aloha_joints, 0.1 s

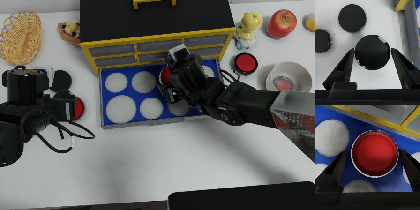R joints 47 118 -71 -2 -17 16, 367 -17 46, 65 29 -71, 40 -92 -1, 87. L joints -14 86 -47 14 6 -6, 309 277 77, 57 -5 -82, -10 -99 -1, 61. Camera 74 50 656, 34 -2 -94, -7 -100 0
[-0.243, 1.502, -0.819, 0.246, 0.106, -0.107, 0.67, 0.822, 2.052, -1.234, -0.028, -0.291, 0.285, 0.95]

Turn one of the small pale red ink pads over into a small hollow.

[-0.243, 1.502, -0.819, 0.247, 0.106, -0.107, 0.50, 0.802, 2.034, -1.250, 0.000, -0.266, 0.273, 0.99]
